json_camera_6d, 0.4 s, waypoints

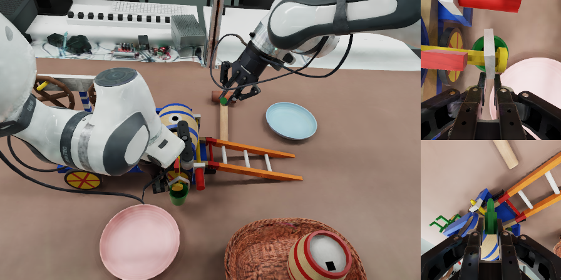R 45 -119 807, -51 66 55, 73 67 -14, 20. L -118 118 721, 11 63 77, 19 75 -64, 10. Camera 745, 10 -66 -75
{"right": {"position": [0.045, -0.119, 0.807], "rotation": [0.464, -0.328, 0.823, 0.726, 0.674, -0.141], "gripper": 0.020}, "left": {"position": [-0.118, 0.118, 0.721], "rotation": [0.975, -0.216, 0.043, 0.194, 0.747, -0.636], "gripper": 0.010}}

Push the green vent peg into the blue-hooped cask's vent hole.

{"right": {"position": [-0.007, -0.124, 0.750], "rotation": [0.437, -0.050, 0.898, 0.653, 0.705, -0.278], "gripper": 0.000}, "left": {"position": [-0.123, 0.116, 0.723], "rotation": [0.979, -0.202, 0.043, 0.183, 0.754, -0.631], "gripper": 0.000}}
